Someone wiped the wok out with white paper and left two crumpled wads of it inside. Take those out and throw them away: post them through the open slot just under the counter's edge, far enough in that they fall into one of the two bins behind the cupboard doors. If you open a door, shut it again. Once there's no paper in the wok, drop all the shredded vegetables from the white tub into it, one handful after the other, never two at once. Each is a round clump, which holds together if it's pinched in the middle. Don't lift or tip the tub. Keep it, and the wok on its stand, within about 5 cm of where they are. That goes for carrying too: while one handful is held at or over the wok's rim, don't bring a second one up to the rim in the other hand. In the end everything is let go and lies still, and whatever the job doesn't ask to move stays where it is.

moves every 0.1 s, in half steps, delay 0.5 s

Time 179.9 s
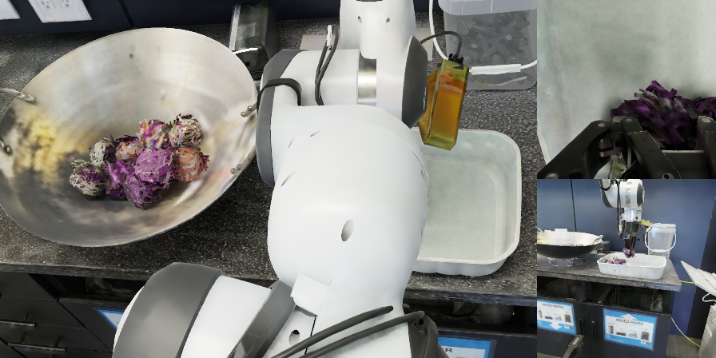C551 R505698396498600499469499405041e482596285

R498478501
R496452500
R475410493502504499490
R455376484500506500490
R415364468498514501490
R385368452496522502490
R358394443496528502490
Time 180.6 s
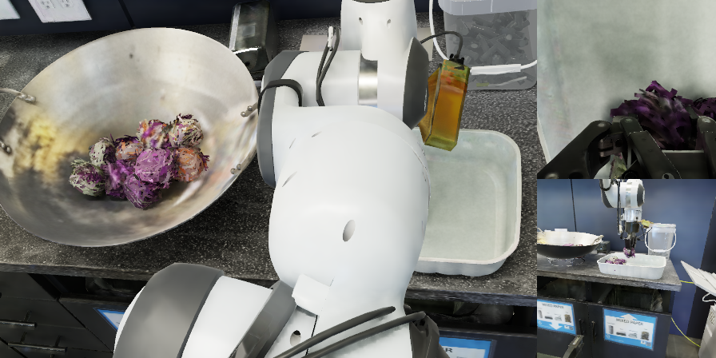C551 R505698397498600500469500405041e482595284

R343418439494532502490
R335446444496536502490
R330464455498540501490
R328482471500542500490
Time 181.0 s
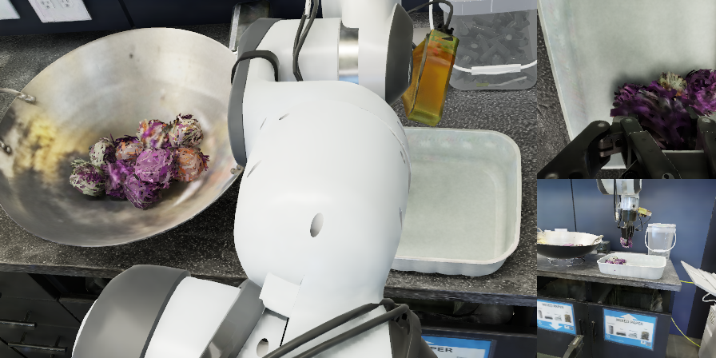C551 R498682399497600504465503406041e479588281

R328492482502544499490
R330500496504546500490
R331506504505546502490
R334514516505546502490
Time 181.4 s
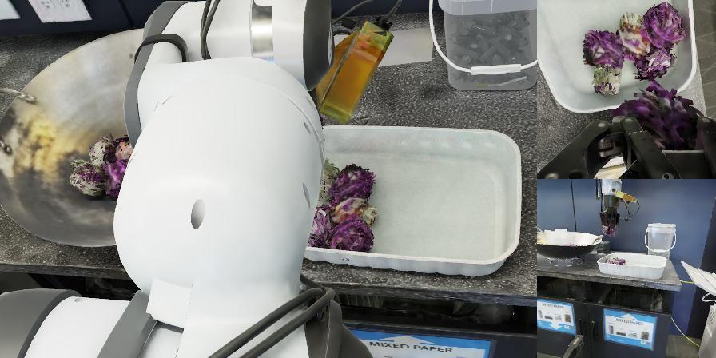C551 R474669393495600505451501413041e470575274

R335518524505544502490
R340528537506542500490
R344538551506540500490
R346552567506536500490
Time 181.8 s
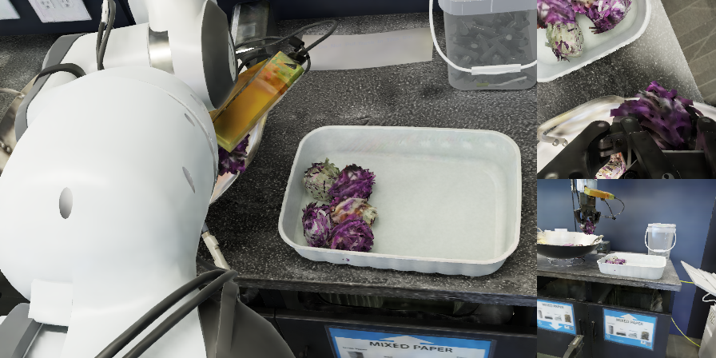C551 R446668392494600507434501425041e461570272

R348560582504534500490
R357570593504526500490
R362580602504522498490
R395584592502514499490
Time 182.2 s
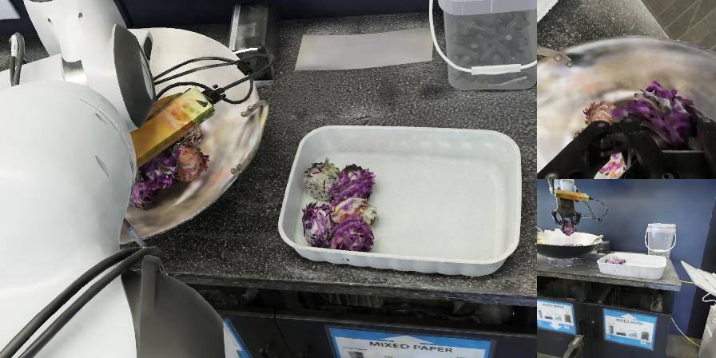C551 R420670392494599510419501441041e453571275

R425586580501510497490
R462562561498506496490
R488536546500506494490
R500514532500504494537
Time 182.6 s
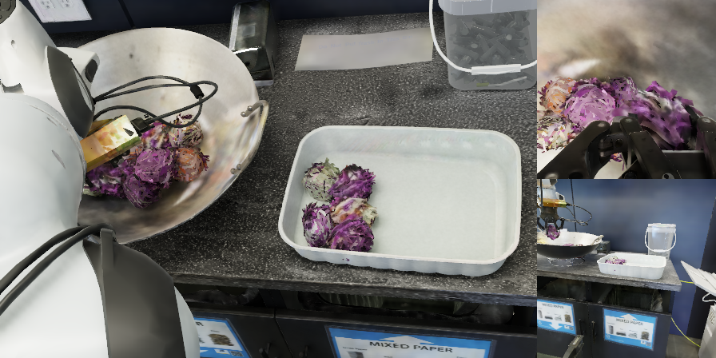C551 R396677399494599513411501454041e444579283

R505502522499504492537
R504500516499504492537
R503502512499502492529
R500504511500502494520
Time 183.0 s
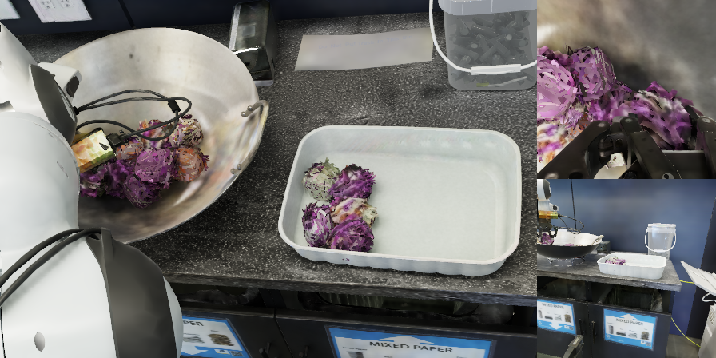C551 R383688407492599514410499457041e438591292

R502504510498502496511
R504500509
R506496509
R504496505
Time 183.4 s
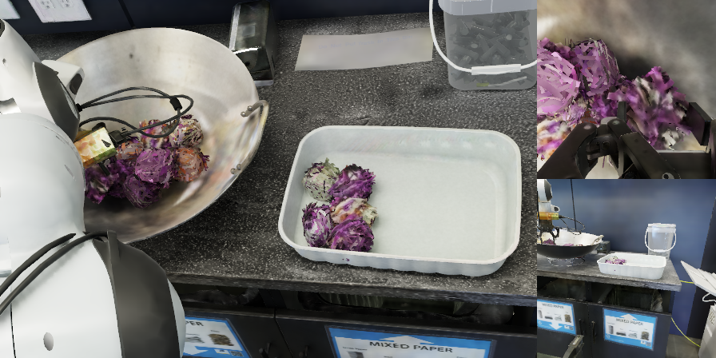C551 R384689409493599514409500458063e437594294

hold
hold
R498500496
R498500496
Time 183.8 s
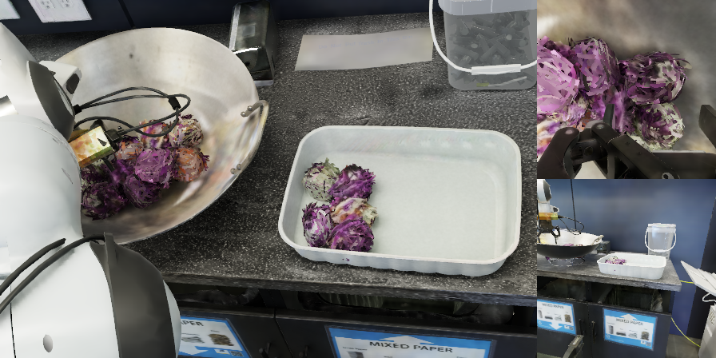C551 R384690410496599513409502458078e435596295

R498500496
R498500496
R498500496
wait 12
R520472496
R537450496
R585428491
R625414484497502499500
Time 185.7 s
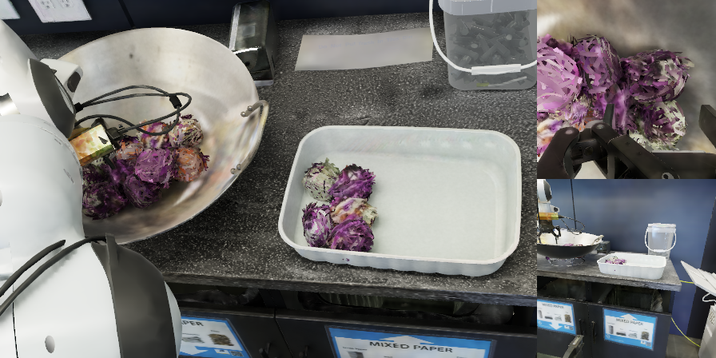C551 R384690410496599513409502459078e436596295

R658416474
R671424469494502500500
R673440464491504499500
R668450462491504499500
R664460463491504499500
R661466467492504501500
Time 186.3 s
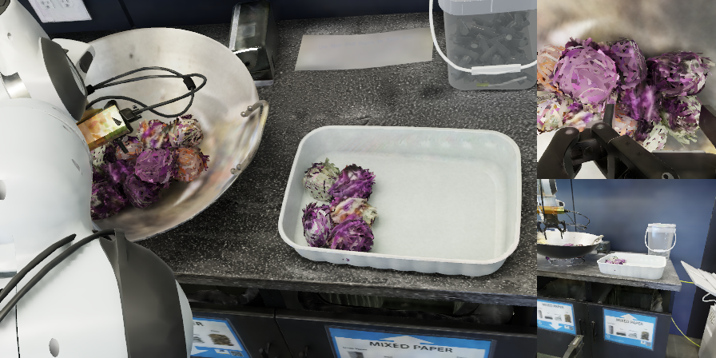C551 R395681412497599515409503459078e440591292

R663472470494504500500
R666478473494504500500
R667488475494504500500
R668496479494504500500
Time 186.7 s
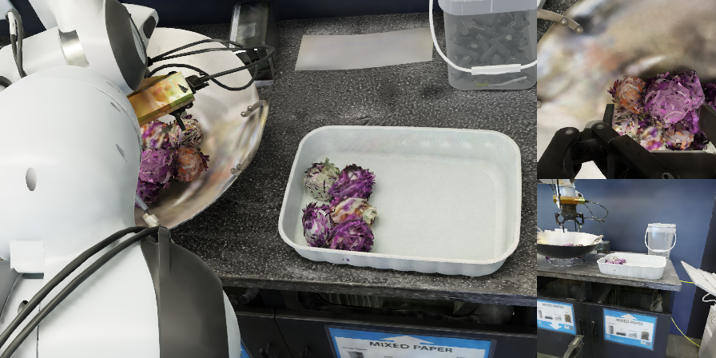C551 R423672409499599511408503462078e451583287

R666512482494504500500
R664524489
R642554498
R623580506499502503500
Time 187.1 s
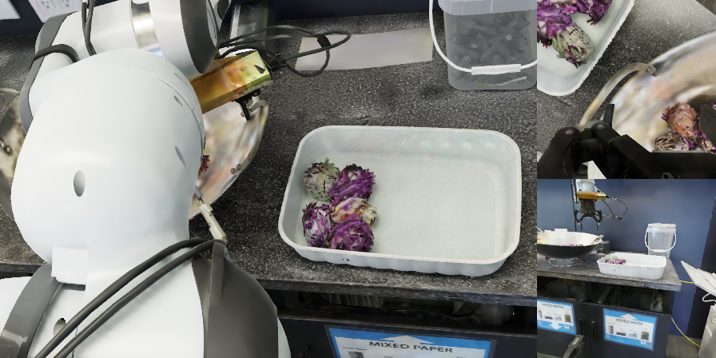C551 R450668406500600508407503464078e459580283

R578592518
R544590529
R518562534506498504500
R508532536507498501500
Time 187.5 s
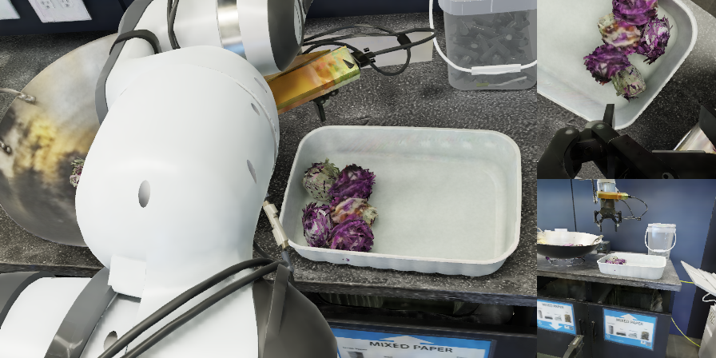C551 R477670401503600504406504466078e466580281

R509508533506498500500
R508496531508500499500
R508496529506500500500
R507500527506500500500
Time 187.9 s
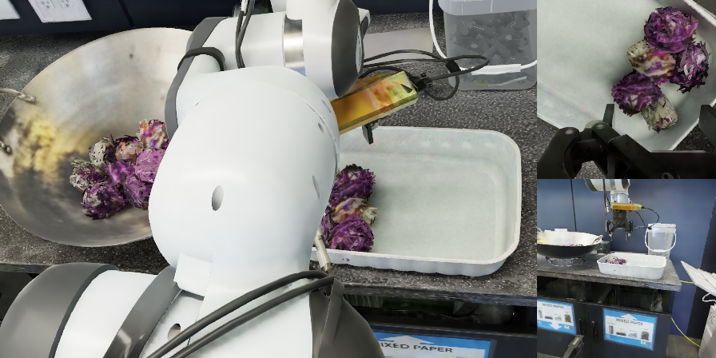C551 R490683399502600501406502467078e471585283

R505504524
R503506518
R503508512
R502504506
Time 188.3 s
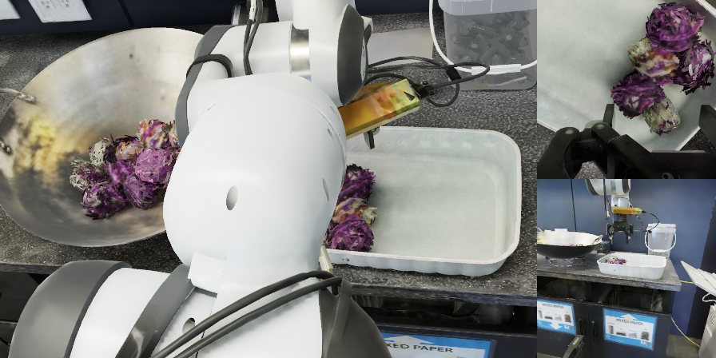C551 R490685400501600501406501467078e472587284

hold
R504498498
R503496497
R501498497
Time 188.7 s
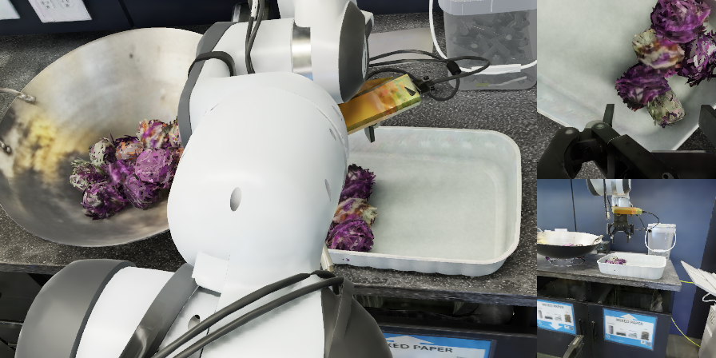C551 R490685402501600504406502467078e472588285

R500498496
R500498496
R500498496
R500498496
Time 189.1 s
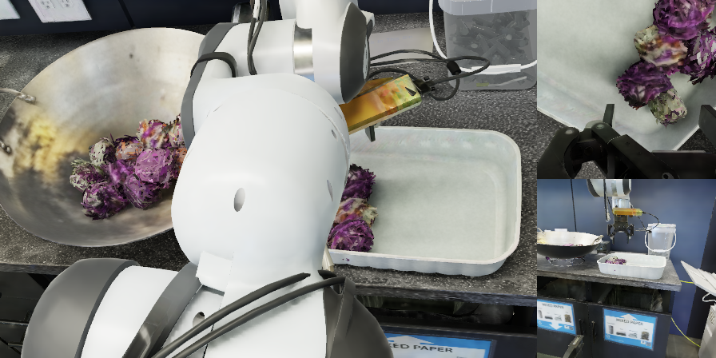C551 R490685403501600504406502467078e472589285

R500498496
R498498496
R498498496
R498498496
R500498496
R500498496
R500498496
R501532502500490500500
R504566509502482499500
R504606516504474498500
R503638523504468500500
R500642522504476500500
R500632522503486501500
R500606522503494501500
R501584523
R502550525
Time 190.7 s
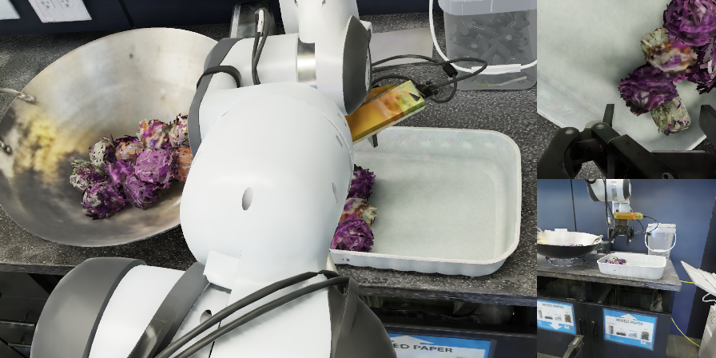C551 R491692403502600505409504458078e473592287

R502528525
R503514523
R502508521
R503508518
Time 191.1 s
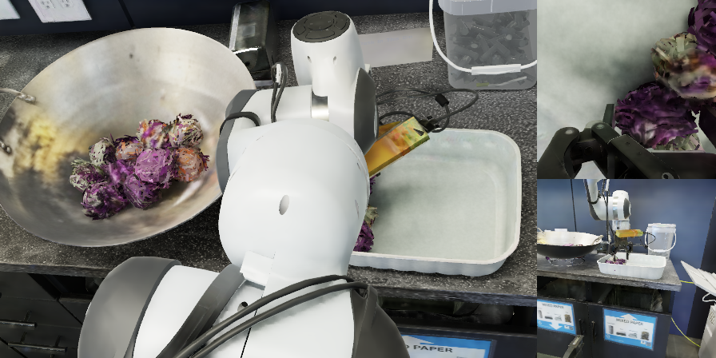C551 R491711403502600505413504451078e475600290

R502510516
R501512513503500501460
R500512511501500502460
R499508507501500502460
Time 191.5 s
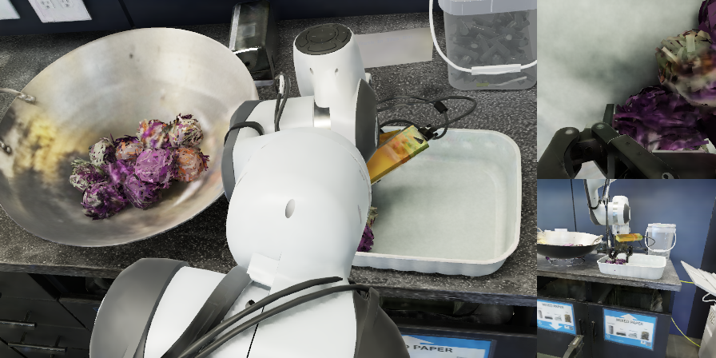C551 R491715404502600505413504451078e475603292

R500502504501500502460
R498498501501500502460
R497500499501500502460
R497500497501500502460
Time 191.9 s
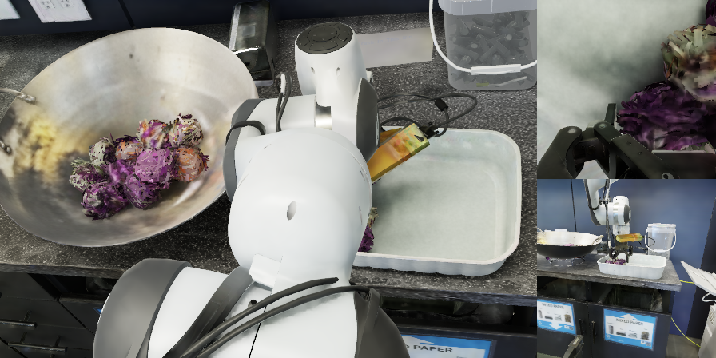C551 R492715406502600506413505451071e475604292

R497500497501500502460
hold
hold
hold
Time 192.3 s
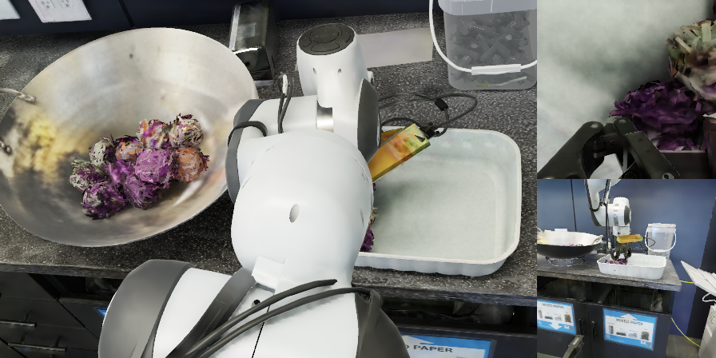C551 R492716407502600506413505451050e475606293

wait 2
R498500496
R498500496
R498500496
R498500496
R498500496
R498500496
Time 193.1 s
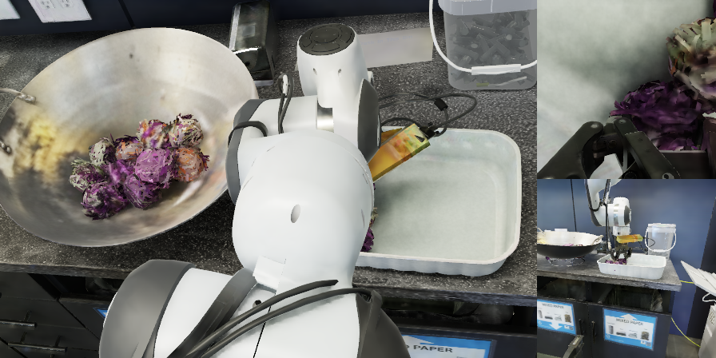C551 R492716407501600507413504451050e475606293

R500498496
R500498496
R498498496
R498498496
R500498496
R498498496
R500498496
R500498496
R500500496
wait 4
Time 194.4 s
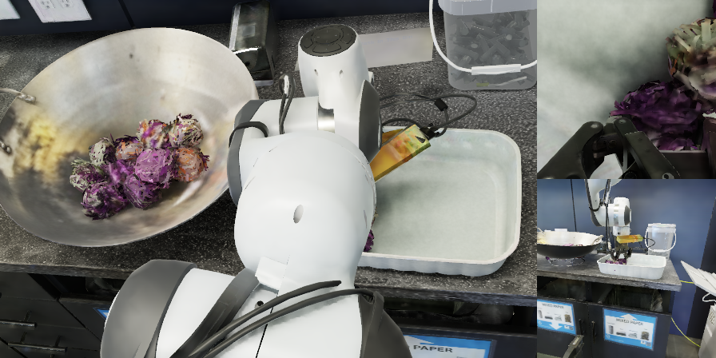C551 R491716407501600507413504451050e476605292

hold
R502480499
R501460497
R497414497
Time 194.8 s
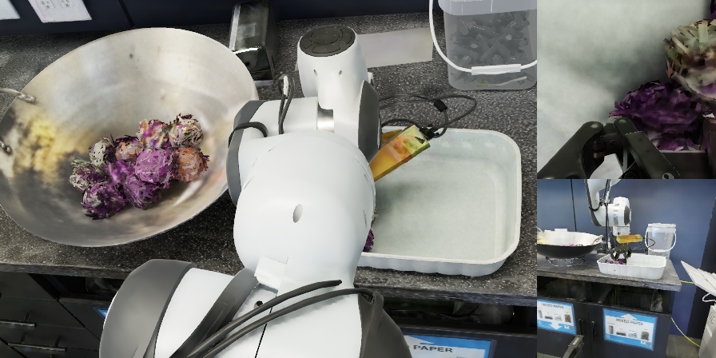C551 R491716406501600507413504451050e475605292

R492374497
R483334494503502501490
R473312492503502501490
R459306491505502502490
R449310493507504501490
R429324501509504501490
R413338510510506503490
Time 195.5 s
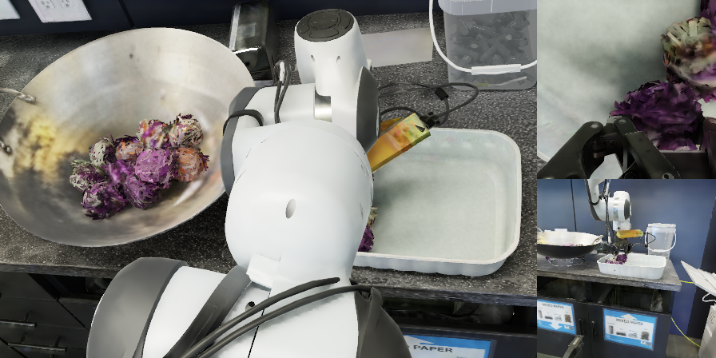C551 R491707407501600508413505451050e475600290

R389364524510508503490
R371388538510510503490
R351432554510510503490
R341464565512510504490
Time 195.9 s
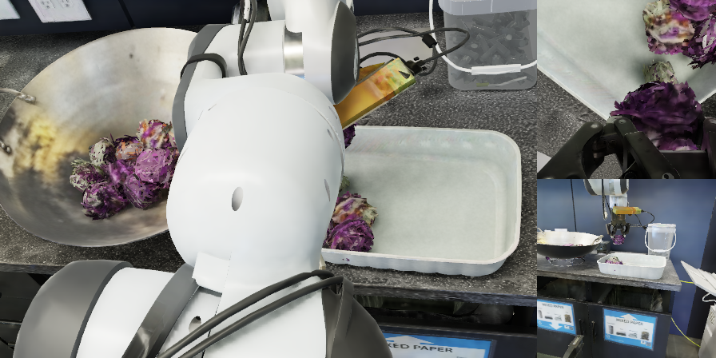C551 R486679409500599514413507452050e471587284

R345508576512510504490
R354540588514510503490
R374580594515510500490
R389608597515510500490
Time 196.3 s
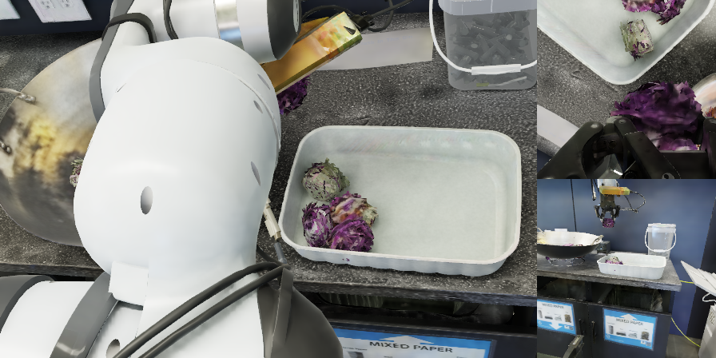C551 R469659412499598520412509453050e465579280

R413630589515508500490
R432640582513508499490
R463620567510508498490
R482594557508506499490
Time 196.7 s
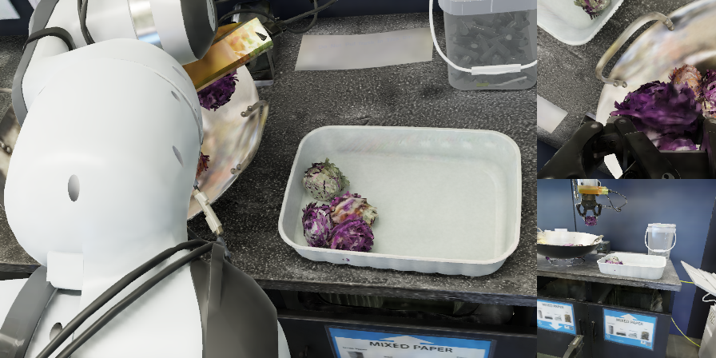C551 R443659418497597525411508456050e457580283

R495548552507506497490
R504514546507506497490
R504494542507506497528
R501486539507506495528
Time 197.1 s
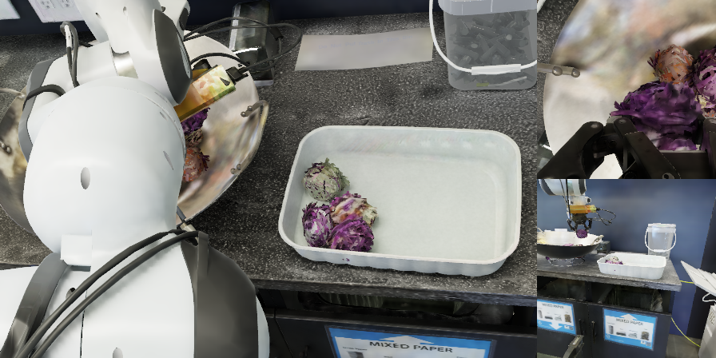C551 R428679425496596528410509457050e453590291

R499490535507504495528
R498494531507504495527
R499496529505504496518
R504492524506504498510
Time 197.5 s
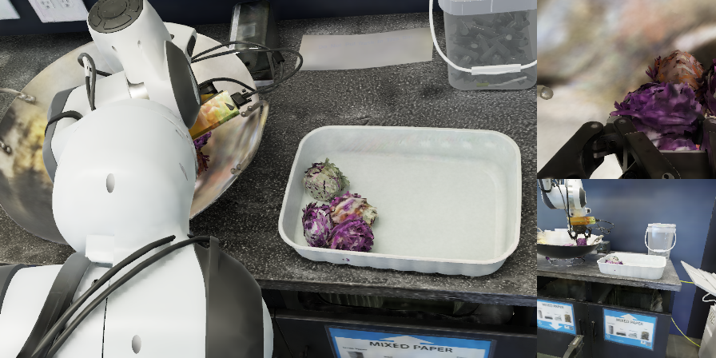C551 R427690427495596529410508458050e452597295

R506488521
R508486514
R507488506
R503494501
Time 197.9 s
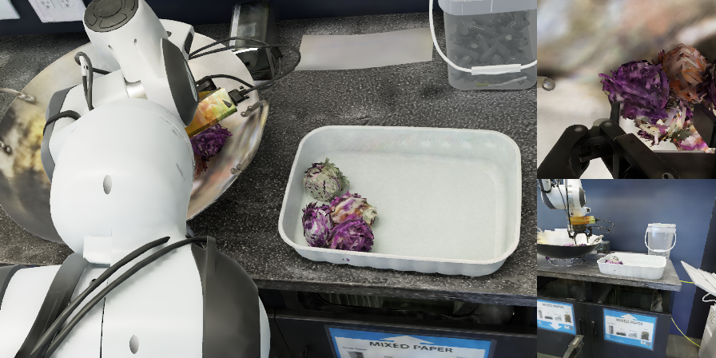C551 R426690429496595530410510458073e451598296

R500498496
R500502494
R500502494
R500502494
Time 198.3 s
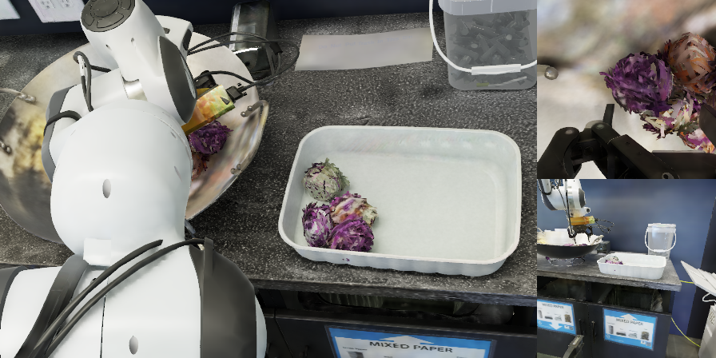C551 R427689432498595532409511460079e450600297

R500502494
R500502494
R500502494
R500502494
R500500496
hold
R501496497
R501496497
R501496497
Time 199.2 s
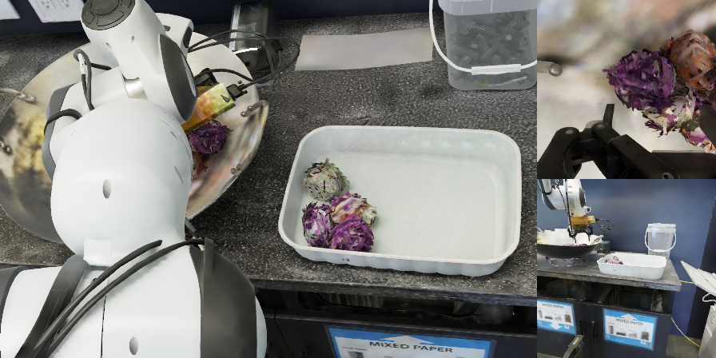C551 R427689432498595532409511460079e450600297

R501496497
R501496497
R501496497
R501496497
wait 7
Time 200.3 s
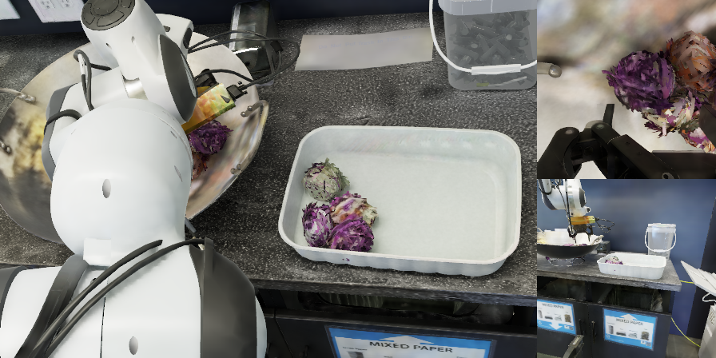C551 R427689432498595532409511460079e450600297

hold
R504472498
R507444497
R537406479494516502500
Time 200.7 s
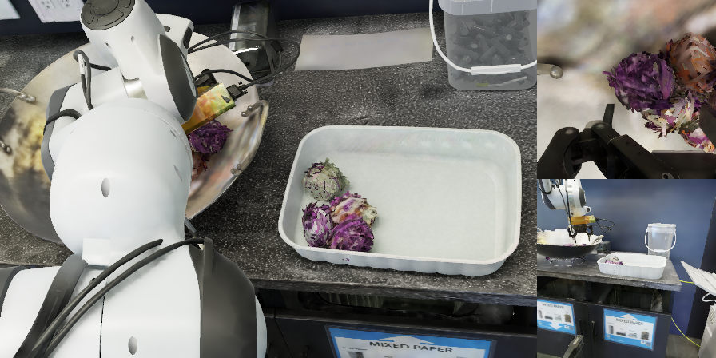C551 R427688431498595532409511460079e450599296

R563380459489530505500
R600384433481550508500
R622398413477564512500
R637434401473574513500
R644464398473580513500
R642494399473584513500
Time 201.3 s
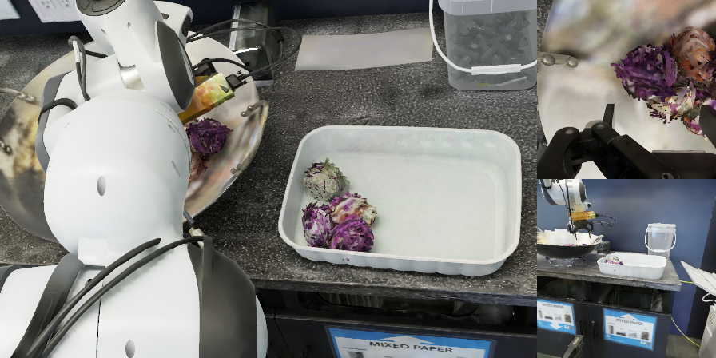C551 R430681431499595532408511464079e451595294

R637512403474584515500
R634534404474582515500
R633546407476580514500
R619572417479568513500
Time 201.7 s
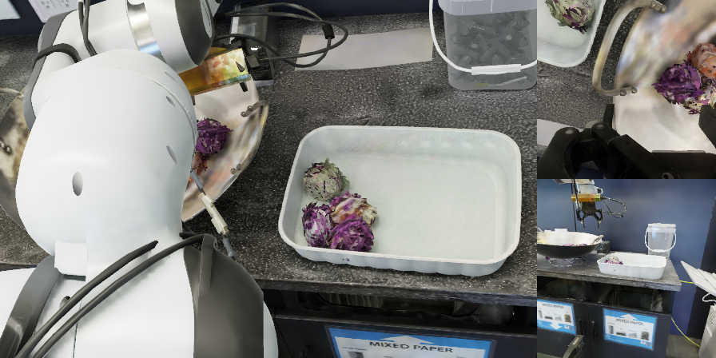C551 R449665420503598522400504494079e456585287

R605590425483558511500
R565594448489538509500
R533592474496520506500
R503564503502510506500
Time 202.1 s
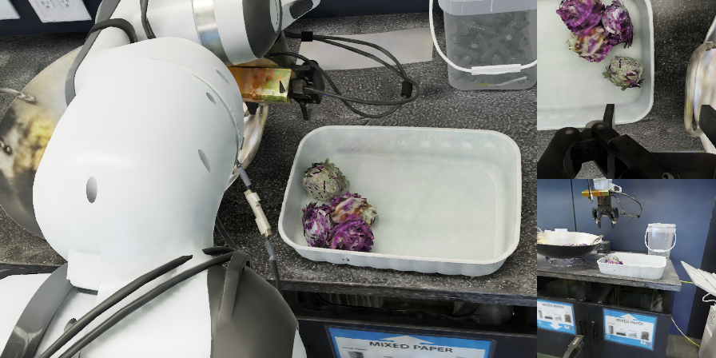C551 R473666405503600506407501536079e461580283

R490538517504504505500
R488516524506502504500
R491506525506502504500
R492504527505502502500
